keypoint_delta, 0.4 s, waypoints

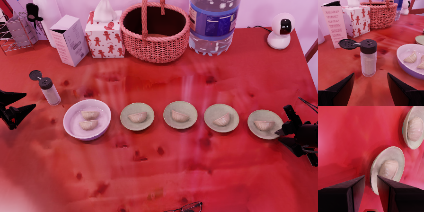R 308 685 411, -36 79 50, -45 -62 64, 20. L -404 640 516, 69 35 64, 68 -1 -73, 57. Camera 708, -3 79 61, 100 3 0

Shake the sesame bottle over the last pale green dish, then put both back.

R513464478501504497497498504 L499499501504501495499501503
